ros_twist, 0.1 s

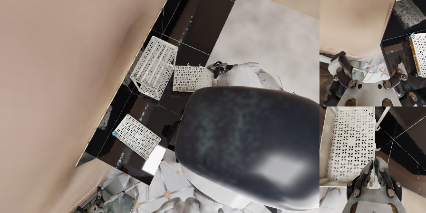R 45 -470 146, 89 -4 -45, 22 -84 50, 4. L 456 443 232, 75 -31 -59, -38 -92 0, 120. Camera 218 14 1062, 5 -15 -99, -95 -31 0

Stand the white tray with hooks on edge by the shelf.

right_twist: {linear: {x: -0.018, y: -0.060, z: 0.018}, angular: {x: -0.20, y: -0.01, z: -0.06}}
right_gripper: {position: 0.000}
left_twist: {linear: {x: 0.000, y: 0.000, z: 0.000}, angular: {x: 0.00, y: 0.00, z: 0.00}}
left_gripper: {position: 0.120}
